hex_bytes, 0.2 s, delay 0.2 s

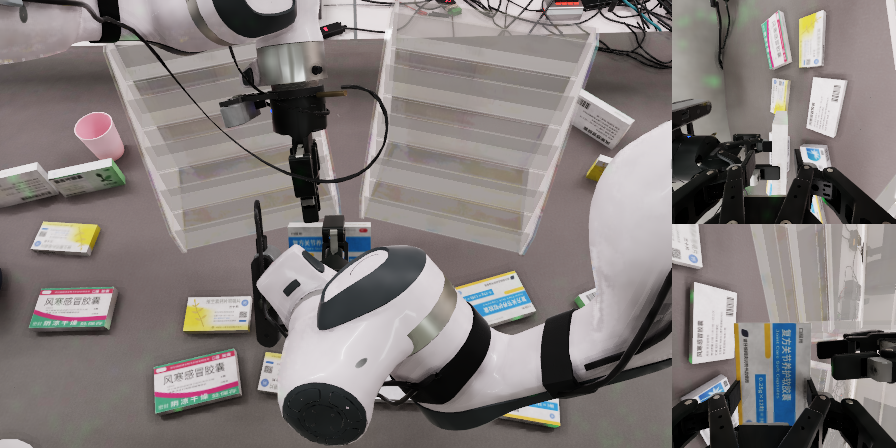R -20 627 332, 1 64 77, 0 -77 64, 73. L -55 578 372, 9 76 -64, 0 65 76, 50. Camera 799, -3 86 52, 100 4 0

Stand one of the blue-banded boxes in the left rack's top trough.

8038897F37F88297FE2B18008008008008008006E5
